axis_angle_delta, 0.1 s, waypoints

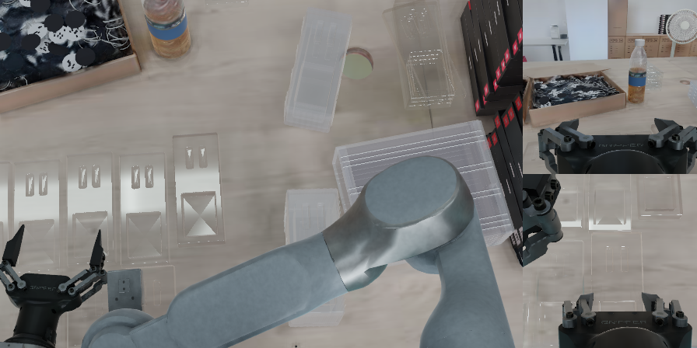R 290 121 49, 24 0 -97, 0 -100 0, 65. L 413 220 171, 94 -15 -30, -15 -99 2, 102. Camera 89 -21 1276, 32 -2 -95, -8 -100 0

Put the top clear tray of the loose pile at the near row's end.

right position: -0.6 0.3 -1.3; rotation: 0.05 0.95 0.32 0.3; gripper: 4.5
